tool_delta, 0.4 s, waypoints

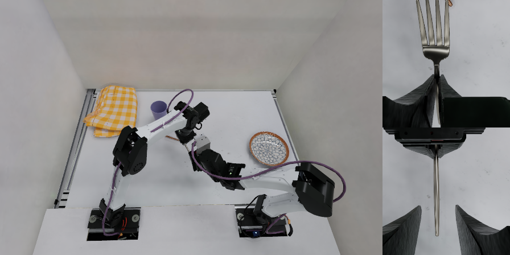R 37 826 425, -47 42 78, 85 -1 52, 41. L -15 844 506, -20 93 31, 85 1 53, 7. Camera 950, 2 82 57, 100 -2 0

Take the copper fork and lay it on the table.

R481494528500499500499 L500500500500500500493
